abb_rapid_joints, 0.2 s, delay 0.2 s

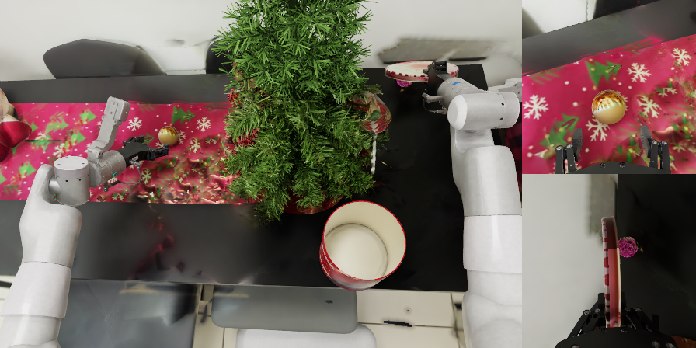R joints 40 14 -7 -66 107 1 -53, 697 -291 163, 78 2 -62, -62 -2 -78, 15. L joints -27 45 22 -67 -32 35 -27, 590 377 78, 69 -25 -67, -34 -94 1, 69. Camera 156 -2 856, 40 11 -91, 3 -99 -11
T_ROB_R: MoveAbsJ [39.5,14.2,-7.1,-66.2,106.8,1.0,-53.3], vmax, fine, tool0;
T_ROB_R: g_MoveTo 14.8;
T_ROB_L: MoveAbsJ [-26.9,45.2,22.1,-67.2,-32.4,34.7,-26.8], vmax, fine, tool0;
T_ROB_L: g_MoveTo 69.4;

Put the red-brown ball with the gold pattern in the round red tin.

T_ROB_R: MoveAbsJ [42.5,13.3,-7.7,-61.2,106.3,1.5,-51.3], vmax, fine, tool0;
T_ROB_R: g_MoveTo 0.0;
T_ROB_L: MoveAbsJ [-29.0,43.3,23.5,-63.7,-31.2,33.2,-27.2], vmax, fine, tool0;
T_ROB_L: g_MoveTo 70.6;
